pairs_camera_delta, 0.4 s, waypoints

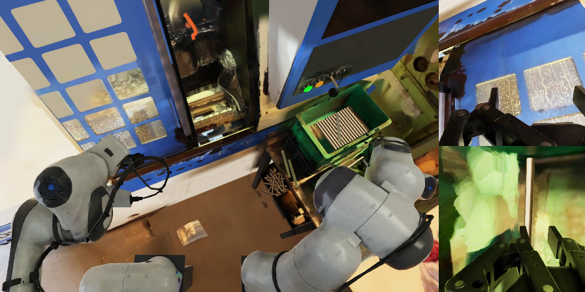R 575 102 1118, -11 -7 99, 50 86 11, 29. L -288 30 804, 2 -12 99, -100 -2 1, 88. Camera 1143, -1 -38 -93

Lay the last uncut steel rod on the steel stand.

R: position x=-7 y=-8 z=+27 rotation rx=-0.9 ry=+0.1 rz=+0.5 grip=-1
